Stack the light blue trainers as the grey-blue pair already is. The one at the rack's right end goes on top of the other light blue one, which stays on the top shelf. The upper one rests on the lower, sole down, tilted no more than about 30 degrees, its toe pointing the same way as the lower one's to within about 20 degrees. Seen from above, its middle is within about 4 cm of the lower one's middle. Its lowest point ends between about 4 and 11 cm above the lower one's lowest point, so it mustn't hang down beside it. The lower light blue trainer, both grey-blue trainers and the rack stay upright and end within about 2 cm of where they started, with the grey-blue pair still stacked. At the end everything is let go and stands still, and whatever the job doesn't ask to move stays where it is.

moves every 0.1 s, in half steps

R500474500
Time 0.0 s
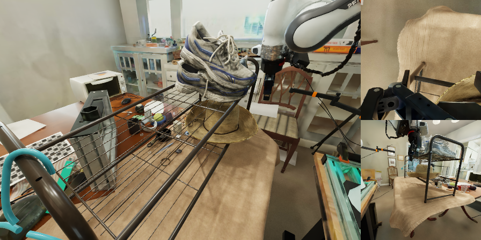C531 R598569403521597514454522414088e656458309

R500450500
R502408501500502504500
R501372498499502509500
R500350496498500515500
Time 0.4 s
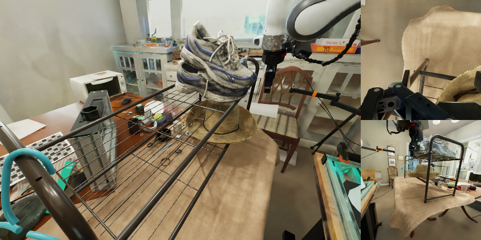C531 R597559405520597514452522415088e658458307

R501340491496500519500
R496342495496500523500
R489348498495502525500
R473358510494502526500
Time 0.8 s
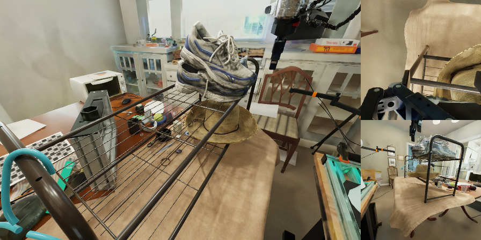C531 R596536406509599514448517416088e664459301

R460366520494502526500
R439382536492502525500
R422394549492502525500
R412422557492500521500
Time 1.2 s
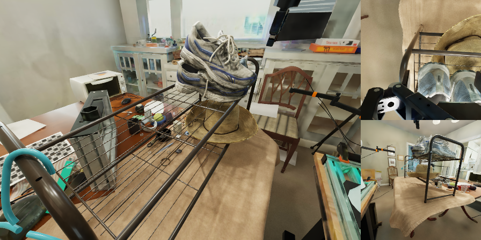C531 R588519410494599514444508418088e664459303

R409446562491500515500
R415466561492498509500
R418478558493498508500
R426486554494498506500
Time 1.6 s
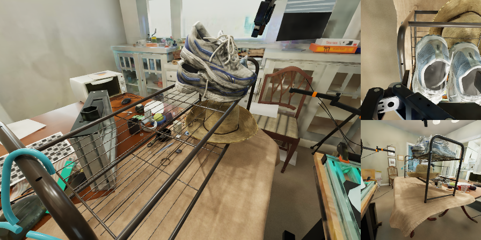C531 R576514418487598512442503418088e656458311

R435488547495498504500
R445488542495498504500
R454488533
R462490529
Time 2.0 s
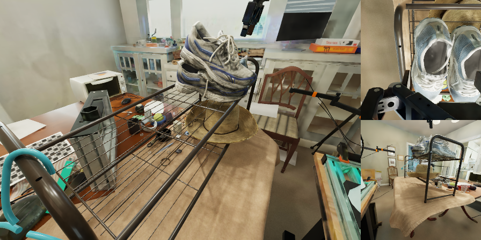C531 R569513423486598511442501419088e649458317

R471490522
R475492518
R477492514
R478492513
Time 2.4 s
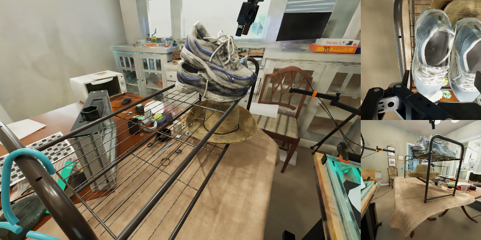C531 R565513426485598512442501419088e646459320

R479494511
R482494510497496501500
R487494506
R492494502
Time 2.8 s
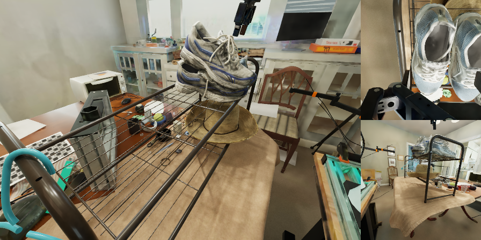C531 R563513427485598512442501419088e644459322

R495492501
R496492500
R498494499
hold
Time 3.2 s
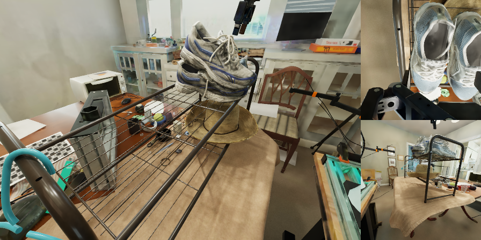C531 R563512427485598511443500418088e644459322

hold
hold
hold
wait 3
R490526508507502509495
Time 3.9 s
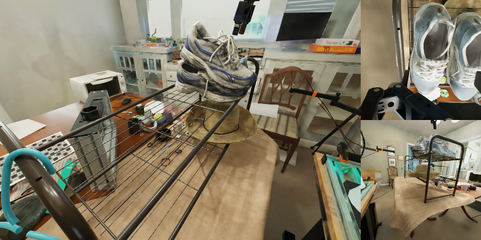C531 R563512428485598510443500418088e643459323

R481552516511504516495
R474580524516506524500
R475598522519506527500
R484586511518506525500
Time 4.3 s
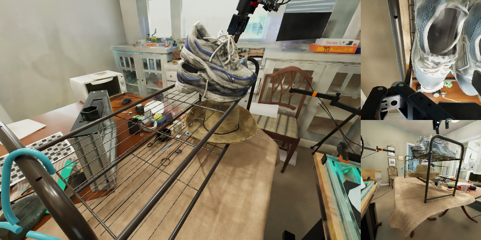C531 R558523433476596517441499419083e643459323

R490576501514504523500
R494562494512502519500
R496550491511502516500
R497542489511500513500
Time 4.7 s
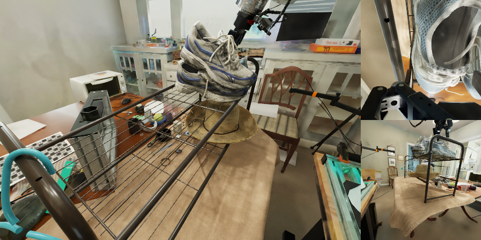C531 R555532435470593522440499420083e643459323

R498534487509500512500
R501522487508500510500
R503516488507500509500
R503514488506500506500
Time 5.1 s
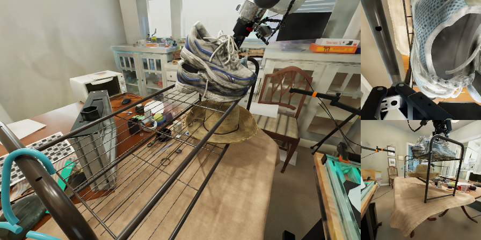C531 R554537435467591524439499421083e643459322

R503514488504500505500
R502516489
R501518491
R500516493
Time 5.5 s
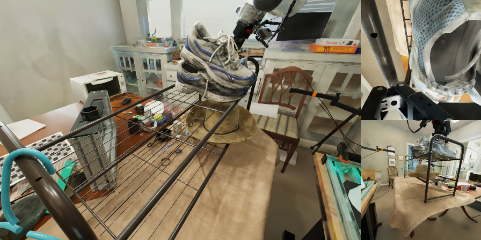C531 R554539435467591524439498421083e643459322

R499512495
R499508495
R499506497
R499504497
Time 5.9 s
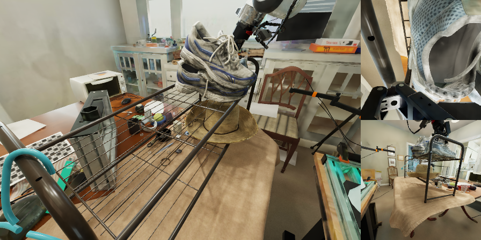C531 R554540435466591524439498421083e643459323

R499504497
R500504496
R501502494
R503500495
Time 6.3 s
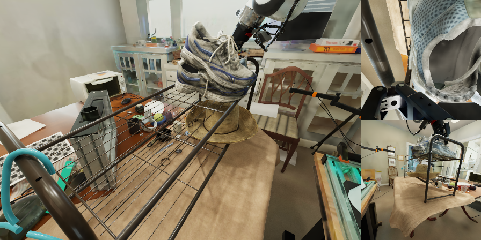C531 R554541435466590525439499421083e643459322

R503496495
R503494495
R503494495
R503496495
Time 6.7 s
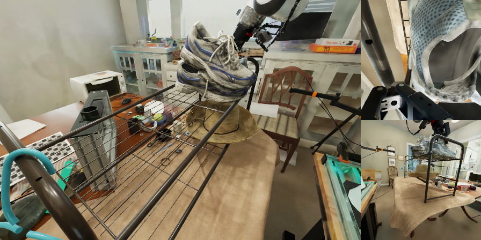C531 R554541435465590526439499421083e644459322

R502498497
hold
hold
hold
hold
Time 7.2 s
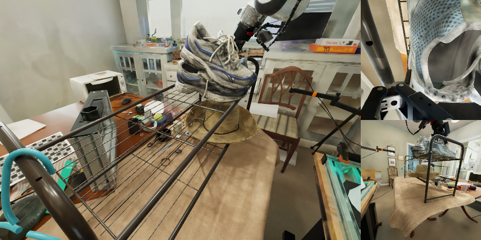C531 R554540434465590526439499421083e644459322

R499502502500498500460
R499502502500498500460
R499502502500500500460
R499502502500500500460
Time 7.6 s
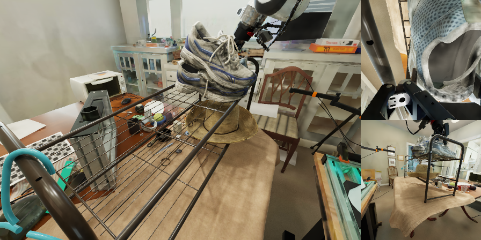C531 R554540434465590526440499420069e644459322

R499502502498500499460
R499502502498500499460
R499502502498500499460
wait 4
R500482500498496499490
